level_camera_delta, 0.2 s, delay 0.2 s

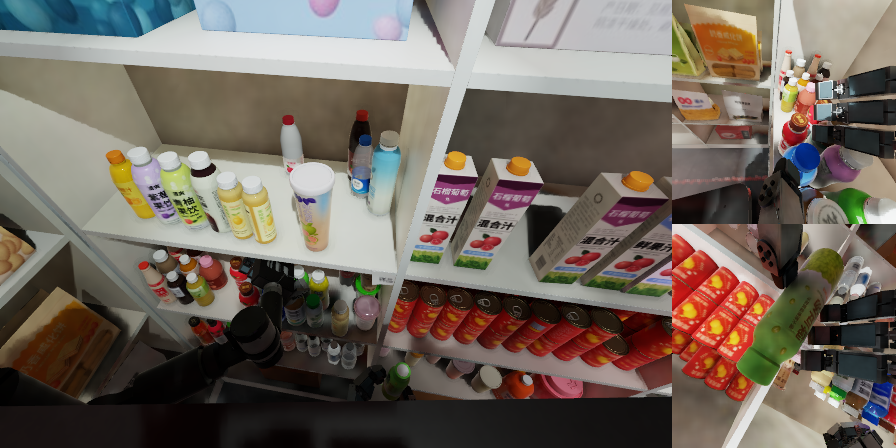R 163 875 214, 49 10 87, 87 6 -50, 27, tips -112 -60 135, -119 -122 124, -81 -124 122, -49 -131 117. L -202 752 430, -58 79 -22, -57 -20 80, 53, tips -111 62 133, -115 121 139, -92 141 134, -67 159 126. Base. Camera 951, 0 74 68, 100 0 0

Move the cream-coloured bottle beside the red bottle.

R500500500500500500498t500500500i500500501m500500501r500501500 L535485451515549523499t500500500i500500500m500500500 B500500500
